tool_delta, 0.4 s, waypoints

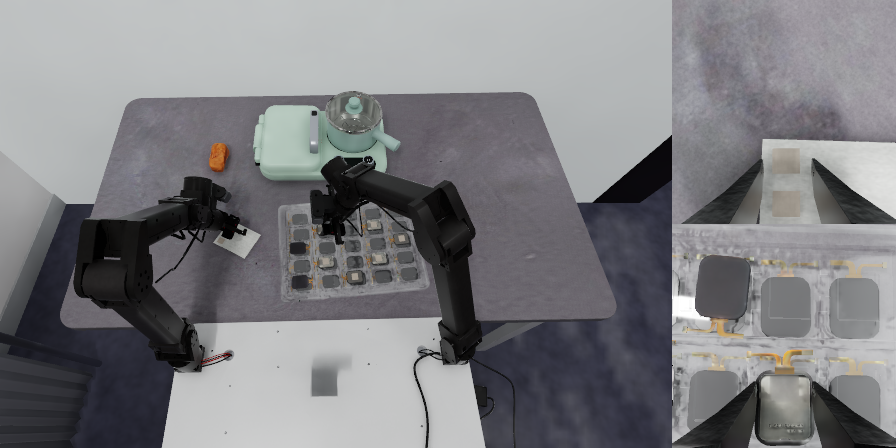R -21 884 470, -42 91 -7, -13 1 99, 34. L -278 893 482, 19 91 37, 91 -1 -42, 30. Camera 916, 1 88 48, 100 -2 0

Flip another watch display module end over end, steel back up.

R497503512498499500494 L500499509501500501499
